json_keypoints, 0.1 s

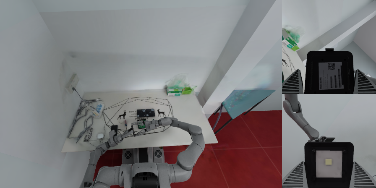R 382 82 218, -20 98 -7, 77 20 61, 105. L 382 96 217, 41 -88 24, -60 -7 80, 119. Camera -86 7 1258, 66 -1 -75, -3 -100 -2
{"right": {"points": [405.1, -35.2, 227.4, 333.5, 69.6, 180.3, 429.9, 94.7, 256.5]}, "left": {"points": [332.1, 201.3, 188.1, 339.6, 91.0, 272.0, 423.5, 100.3, 161.3]}}

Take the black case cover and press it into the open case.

{"right": {"points": [405.1, -35.2, 227.4, 339.4, 71.1, 184.9, 424.0, 93.2, 252.0]}, "left": {"points": [333.0, 199.8, 190.9, 339.2, 89.7, 275.4, 424.5, 98.6, 164.9]}}
